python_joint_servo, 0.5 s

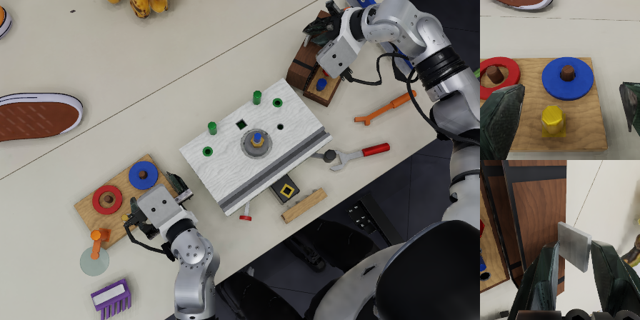R joints -62 -56 25 42 -25 -33 58, 415 -232 102, 58 29 -76, 69 33 65, 24. L joints -20 47 -19 -22 -65 31 42, 361 177 58, 91 1 -42, 1 -100 0, 72. Camera 164 128 771, 20 -15 -97, -59 -81 1
right.servo_j([-1.078, -0.970, 0.433, 0.730, -0.442, -0.576, 1.010])
right.gripper.move(0.024)
left.servo_j([-0.356, 0.823, -0.325, -0.379, -1.130, 0.546, 0.730])
left.gripper.move(0.072)

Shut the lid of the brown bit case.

right.servo_j([-0.584, -1.204, 0.202, 0.293, -0.312, -0.511, 0.775])
